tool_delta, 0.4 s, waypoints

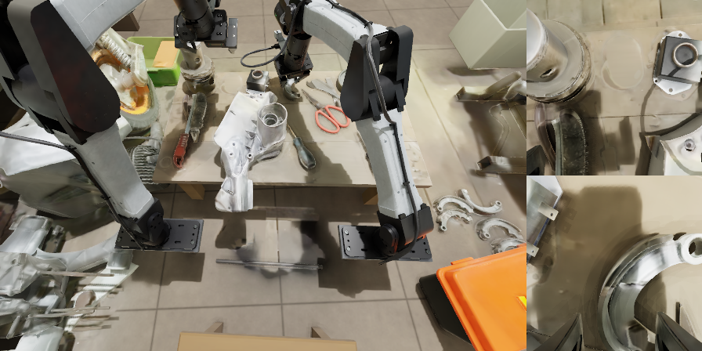R 73 502 581, -7 97 22, 95 0 31, 46. L -136 352 533, 1 89 45, 100 1 -4, 97. Camera 551, -2 90 43, 100 2 0

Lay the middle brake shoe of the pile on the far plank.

R496525441496516513519 L500500500500500500501
